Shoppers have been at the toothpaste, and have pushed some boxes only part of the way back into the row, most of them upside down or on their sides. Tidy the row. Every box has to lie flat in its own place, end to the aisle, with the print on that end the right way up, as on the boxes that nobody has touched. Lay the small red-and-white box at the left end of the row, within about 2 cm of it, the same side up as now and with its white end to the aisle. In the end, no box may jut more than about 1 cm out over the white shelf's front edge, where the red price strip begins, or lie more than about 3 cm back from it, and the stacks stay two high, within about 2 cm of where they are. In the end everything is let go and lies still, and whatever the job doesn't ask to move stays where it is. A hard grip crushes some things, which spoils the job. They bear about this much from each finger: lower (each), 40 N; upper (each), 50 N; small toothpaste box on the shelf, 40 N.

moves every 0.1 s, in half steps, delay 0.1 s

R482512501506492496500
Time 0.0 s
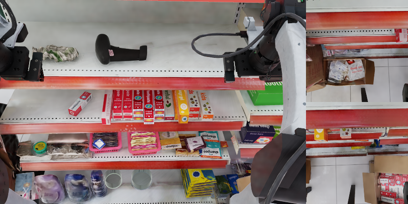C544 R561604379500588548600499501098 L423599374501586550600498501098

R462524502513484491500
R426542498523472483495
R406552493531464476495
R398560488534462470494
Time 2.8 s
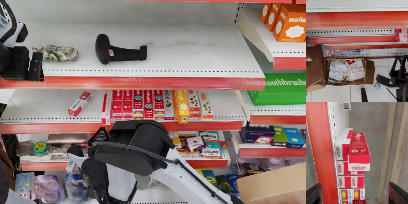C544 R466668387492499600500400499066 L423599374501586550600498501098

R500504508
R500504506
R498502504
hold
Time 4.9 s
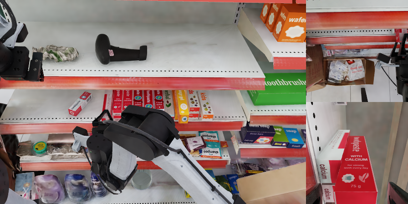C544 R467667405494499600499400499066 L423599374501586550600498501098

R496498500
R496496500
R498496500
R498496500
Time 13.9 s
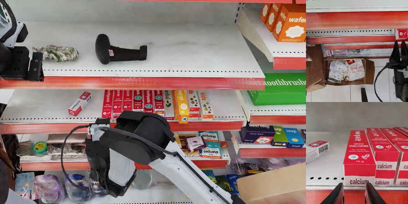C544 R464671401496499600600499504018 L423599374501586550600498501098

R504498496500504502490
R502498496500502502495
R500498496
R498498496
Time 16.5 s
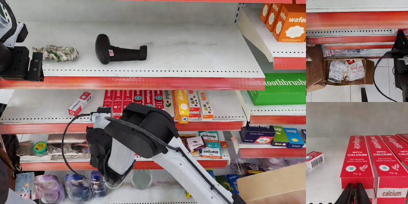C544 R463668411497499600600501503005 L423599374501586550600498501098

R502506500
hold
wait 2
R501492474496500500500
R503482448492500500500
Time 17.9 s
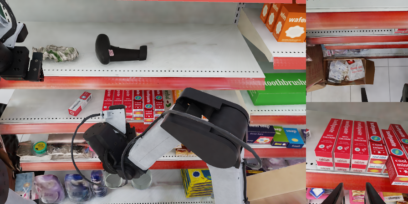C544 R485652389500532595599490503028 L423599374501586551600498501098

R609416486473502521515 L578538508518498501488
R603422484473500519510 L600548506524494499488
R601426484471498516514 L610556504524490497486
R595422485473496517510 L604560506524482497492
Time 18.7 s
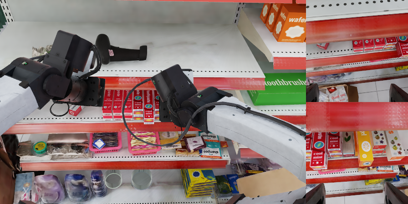C544 R527630384507567574600495495065 L464618379508568573600497492068

R583412489475484509515 L587562519530476504488
R581412488478482507510 L587568519528478506491
R581414488478480505515 L587566517530480506488
R579420490476478505510 L587564517532482506492
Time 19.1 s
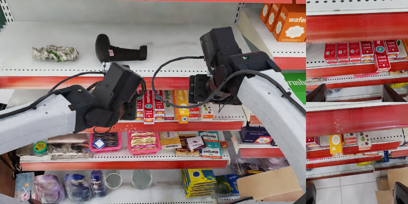C544 R544618381507579562600498492082 L483627382507557582600496494054

R566432496480478503511 L587564517532482506488
R552440501488476503507 L587564515530484508491
R534454500494478502506 L587564515530486510488
R524462499496480500500 L593560515532486510492
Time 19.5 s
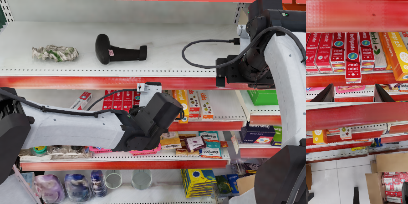C544 R560608380504588547600499494096 L505640385505541591600496497037

R508472498502482498500 L601550518534488508488
R500482500504486498500 L607540520536490506491
R494488498504490498500 L607538520534490508488
R494488498504492498500 L607544518531490512491
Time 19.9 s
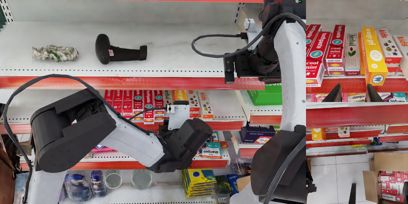C544 R561606380501589546600499499097 L525651389503524597600493498021

R496490498504494498500 L609550516531492514488
R496490498504494498500 L609554514531492518492
R496492498504496500500 L593566523525492523494
R496492498 L578576530519492525500
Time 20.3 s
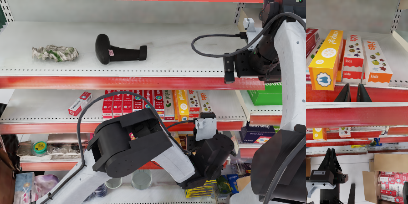C544 R561605380500589546600499501097 L545660393502505600599489499007

R498494496 L542564530511494525500
R500494496 L516548529503496522500
R500494496 L503520518501496514500
R500496498 L501502514
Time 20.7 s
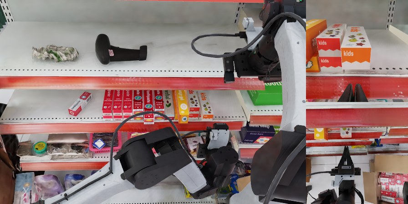C544 R561605380500588547600499502097 L551669395501501600600499499004

L499502512
L498508508
L498508508
L498510508
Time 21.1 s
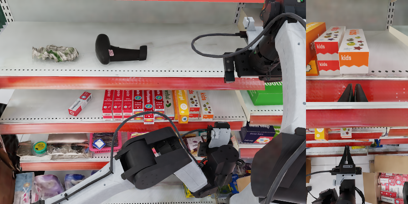C544 R561605379500588547600499502097 L551669396500500600600499500004

L498508508
L498506504
hold
hold
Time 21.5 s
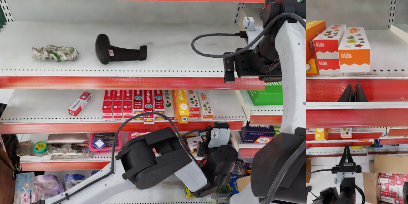C544 R561605379500588547600499502097 L551670397500500600600500500004

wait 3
L499494518
L500486536
L497484550
L497490554
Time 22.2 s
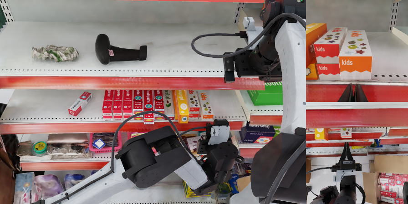C544 R561605379500588547600499502097 L550668400497499600600499503004

L501496550
L508502544498508502500
L510504537498508504500
L510504531498508502500
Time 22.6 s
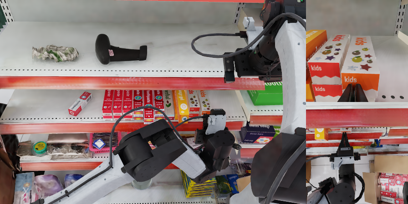C544 R561605379500588547600499502097 L549666409496499600600499504004

L509504523498506502500
L509502515498506502500
L508504508498506500500
L508504506
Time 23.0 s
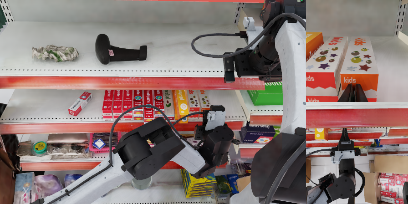C544 R561605379500588547600499502097 L549666411497500600600500503004

L506504504
L506504504
L506504504
L506504504
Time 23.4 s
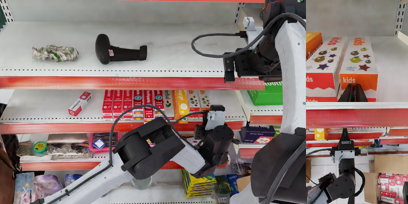C544 R561605379500588547600499502097 L549667412497500600600500503004

L506502502
L504502502
hold
hold
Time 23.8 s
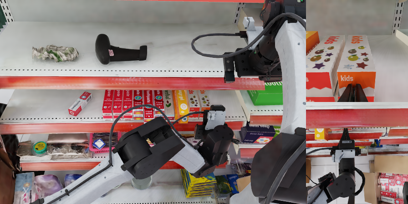C544 R561605379500588547600499502097 L550667412499501600600500501004

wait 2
L499494474500500508500
L501488446501500514500
L495480410498498532505
L495464380497498550505
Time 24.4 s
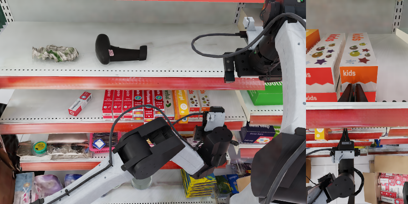C544 R561605379500588547600499502097 L549669410499501600600504501005

L486438389500498568516
L471418418504498580514
L453426451501496594520
L442444471500492606514
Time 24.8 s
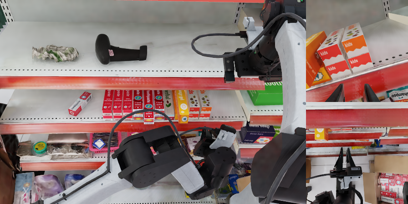C544 R561605379500588547600499502097 L547667393502503600590543497028

L441454477500494608521
L441458479498496610515
L441456481498496610521
L443450483500496608515
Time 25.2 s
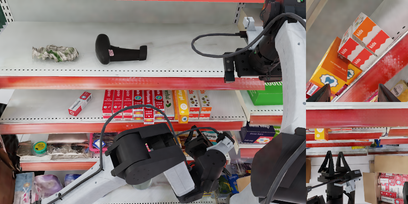C544 R561605379500588547600499502097 L539666390500505600554584496055

L444462497500496604519
L443480509498496602513
L459490518498496572507
L475494521500498542500
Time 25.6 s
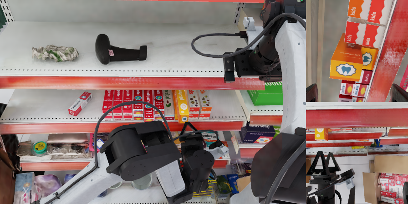C544 R561605379500588547600499502097 L533665390496505600513599495074

L491488510501502518500
L498488502501502510500
L498490496
L498490496
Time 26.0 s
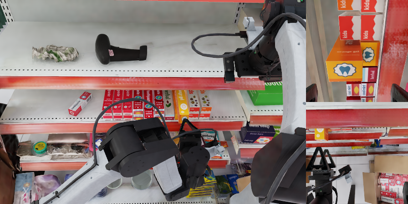C544 R561605379500588547600499502097 L531665393495505600501600495075

L496490496
L498490496
L496492496
L496494496
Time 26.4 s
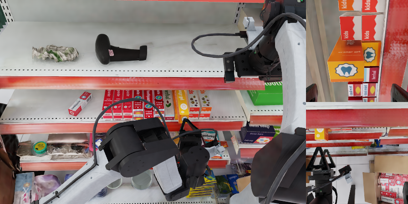C544 R561605379500588547600499502097 L531665393495505600500600495075

L496494496
L498494496
L500492498
L500490498
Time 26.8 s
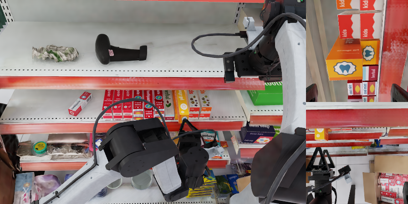C544 R561605379500588547600499502097 L531665393495505600499600495075

L500490498
L500490500
L502488502
L502488500
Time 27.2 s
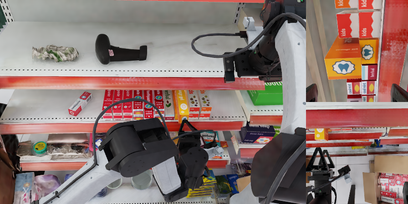C544 R561605379500588547600499502097 L531665393495505600498600495075

L502490500
L502496500
L500500500
hold
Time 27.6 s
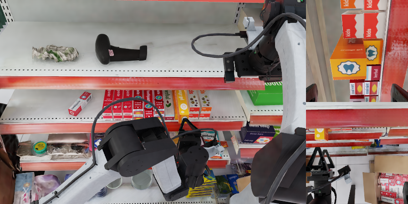C544 R561605379500588547600499502097 L531664393495504600499600495075

hold
L501498520
L504496538502500498500
L506494536
L506498528
L507508512
L512510507
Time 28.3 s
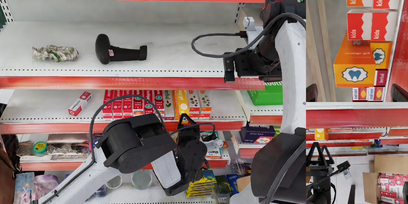C544 R561605379500588547600499502097 L530662396495503600502600497075

L510510507
L508512504
L501514514
L499516526498500506500
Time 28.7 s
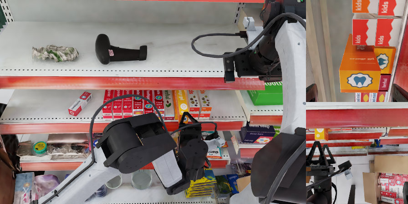C544 R561605379500588547600499502097 L532661397496503600502600497075

L496514536
L494514538
L496516528
L499516520
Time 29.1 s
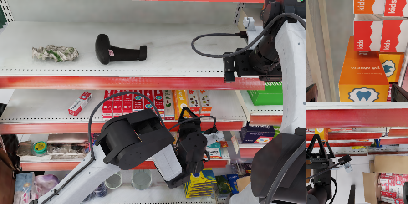C544 R561605379500588547600499502097 L531660403495503600502600498075

L501518510
L500520504
L498522502
L498522500
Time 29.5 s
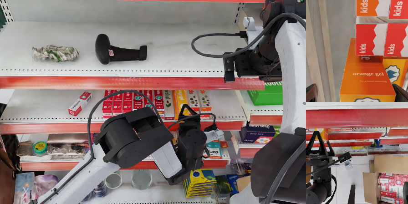C544 R561605380500588547600499502097 L532660404496502600502600498075

L498522500
L498520500
L496516500
L498508500
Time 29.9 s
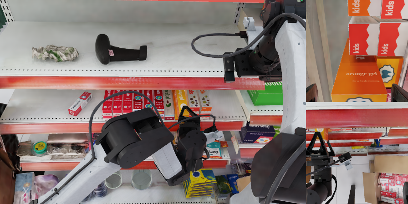C544 R561605379500588547600499502097 L532662404496503600500600497075

hold
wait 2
L498502502500500500495
L498502502500500500495
L498500500500500500490
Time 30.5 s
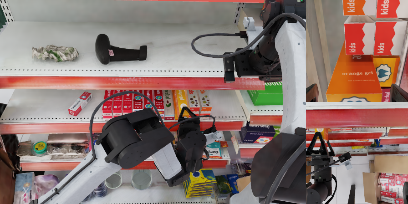C544 R561605379500588547600499502097 L531662404496504600500600496071

L500500500500500500490
L500500498500500500490
L500498498500500500490
L500500498500500500490
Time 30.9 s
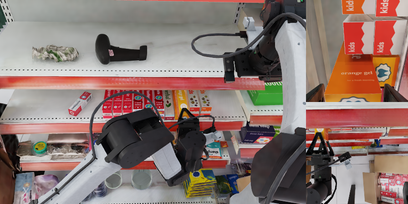C544 R561605379500588547600499502097 L531662405496504600500600496055

L500500498500500500490
L500500498500500500490
L500500500500500500490
L500500500500500500490
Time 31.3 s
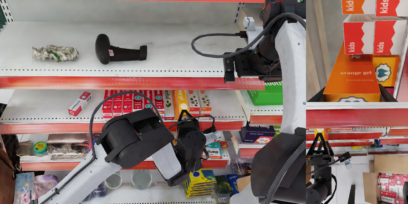C544 R561605379500588547600499502097 L531662405496504600500600496043

L500500498500500500490
L500500498500500500490
L500500500500500500495
L500500500500500500495
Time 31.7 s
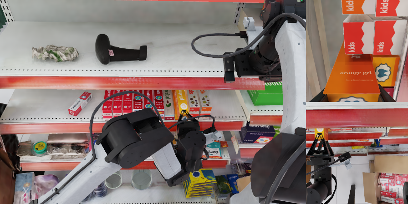C544 R561605379500588547600499502097 L531662405496504600500600496041

L498472498500500498495
L496444496502500496505
L496418492505502476500
L495396490511502455500
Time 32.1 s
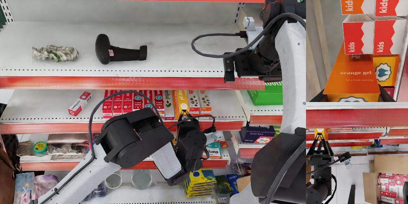C544 R561605379500588547600499502097 L531661404496505600499600495041

L497402488515502409500
L497422484517502373500
L495452486514504351500
L495470486513506340500
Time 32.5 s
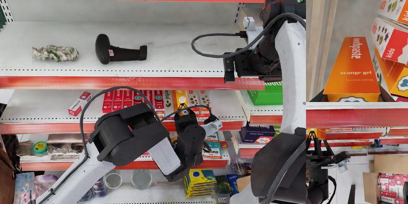C544 R561605379500588547600499502097 L530654404497501600536593500041

L498476492511506332500
L498484498511506330500
L498492504508506358500
L498500508504504390500
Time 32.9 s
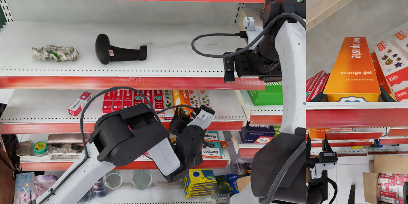C544 R561605379500588547600499502097 L529655404499498600594535502041

L499502510502502424500
L502502508501502446500
L502498508502500466500
L502496508501500478500
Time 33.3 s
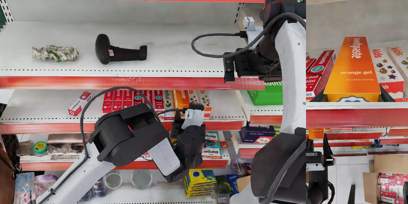C544 R561605379500588547600499502097 L529656404499498600600506501041

L502494508503500486500
L502492508503500490500
L502492508502500492500
L502488508502500492500
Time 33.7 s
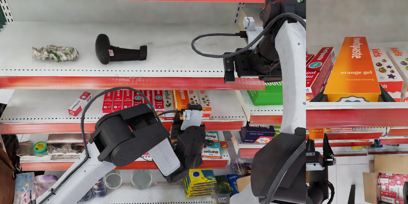C544 R561605379500588547600499502097 L529657404499498600600503501041

L502490506502500494500
L502492502
L502494500
L502496500
